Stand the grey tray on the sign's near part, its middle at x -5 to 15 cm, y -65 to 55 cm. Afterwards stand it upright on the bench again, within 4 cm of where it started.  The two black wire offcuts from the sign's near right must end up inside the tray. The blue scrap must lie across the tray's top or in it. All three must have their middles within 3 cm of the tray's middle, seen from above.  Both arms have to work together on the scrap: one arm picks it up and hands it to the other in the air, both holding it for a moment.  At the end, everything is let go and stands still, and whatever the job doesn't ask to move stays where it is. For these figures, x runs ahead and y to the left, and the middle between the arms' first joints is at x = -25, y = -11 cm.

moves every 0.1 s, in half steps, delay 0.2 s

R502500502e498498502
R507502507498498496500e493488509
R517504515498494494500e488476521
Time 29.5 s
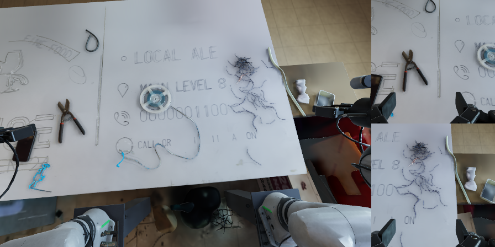C574 R619639303496589546600500507089e618590153 L379635286495586551600500509089e413590136

R526506526497490490500e481462535
R531508535495486488500e476452546
R537512541493484485500e473446558
R544518548493482485500e470442570
R554526550491480483500e472442580
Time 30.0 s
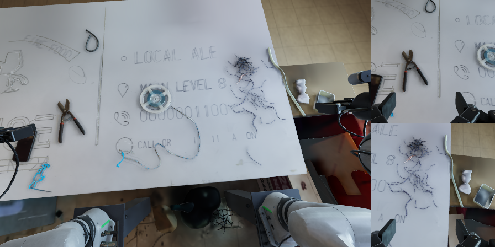C574 R624641308500590543598493516089e614582160 L379635286495586551600500509089e413590136

R560532553491478483500e475444590
R564538555489476481500e480446601
R570546558489474483500e487452611
R576556556487472483500e494458620
R580566555487470485500e506466625
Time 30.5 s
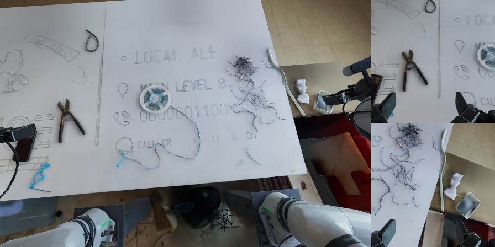C574 R639649321506593536591480537089e609569182 L379635286495586551600500509089e413590136

R582576551485470487500e516476628
R583584547487468489500e524486626
R585590541487468491500e532498625
R584596533487468493500e541508618
R578600524486470495500e547516610
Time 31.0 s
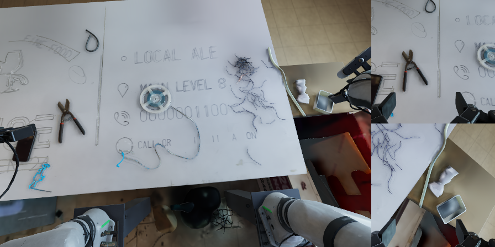C574 R661669333510596526574475563089e613562213 L379635286495586551600500509089e413590136

R575602520490472495500e550524600
R569602510490472497500e553530589
R562598503492474497500e554534577
R554590502492478499500e553536566
R546582500494480500500e546536556
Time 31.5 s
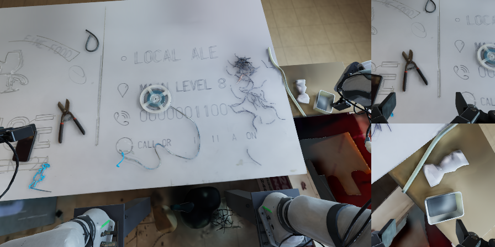C574 R680696336509598517553481583089e624567239 L379635286495586551600500509089e413590136

R536570497496482502500e541532545
R530556496498486502500e533528533
R520540498498490502500e524520522
R508524501e515512513
R502508504e506504504
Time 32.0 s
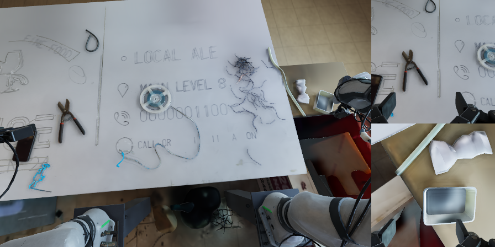C574 R691715334506599514539485591089e635575251 L379635286495586551600500509089e413590136

hold
hold
hold
hold
R498504500500500500460
R496510500500500500460
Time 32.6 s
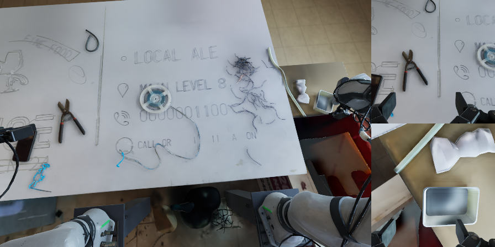C574 R691717335505599513538486591089e637577253 L379635286495586551600500509089e413590136

R494516498500500500460
R494518500502502500460
R494516500502502500462
R494514500500502500471
R496514498500502500480
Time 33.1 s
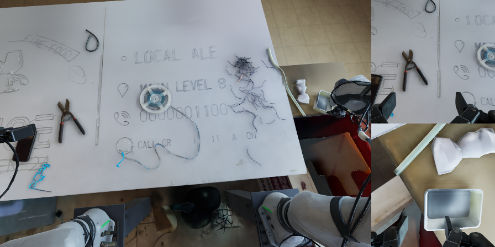C574 R690719334505599514539485591054e637577254 L379635286495586551600500509089e413590136

R496514500500502498489
R498512500
R498514500
R502514500
R504516502
